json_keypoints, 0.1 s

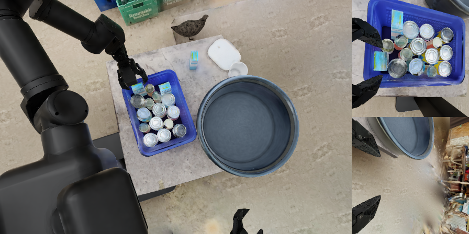R 482 -348 205, 78 19 -59, 25 -97 1, 94. L 139 398 155, 1 -35 -94, -100 -6 1, 72. Camera 239 81 1113, 4 11 -99, 95 -30 1
{"right": {"points": [388.4, -370.8, 276.1, 467.9, -292.2, 204.2, 496.2, -403.1, 205.4]}, "left": {"points": [138.2, 439.8, 267.3, 92.9, 395.7, 155.3, 185.2, 401.1, 154.0]}}

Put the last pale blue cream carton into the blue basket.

{"right": {"points": [388.4, -370.8, 276.1, 467.9, -292.1, 204.2, 496.2, -403.2, 205.4]}, "left": {"points": [163.5, 446.0, 280.9, 121.6, 397.4, 168.0, 219.4, 413.5, 168.4]}}
